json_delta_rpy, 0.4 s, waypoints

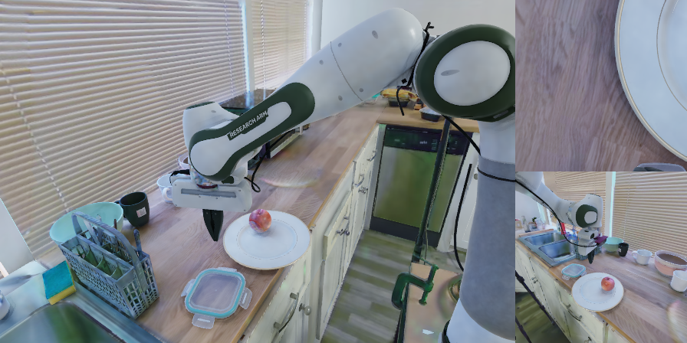R 590 24 330, -3 8 -100, -96 -27 1, 0. Camera 193 469 813, 44 -77 -46, -88 -47 -5

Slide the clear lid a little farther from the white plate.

{"arm": {"position": {"x": 10.8, "y": 6.7, "z": -56.4}, "rotation": {"roll": 1.0, "pitch": 0.2, "yaw": -0.9}}}
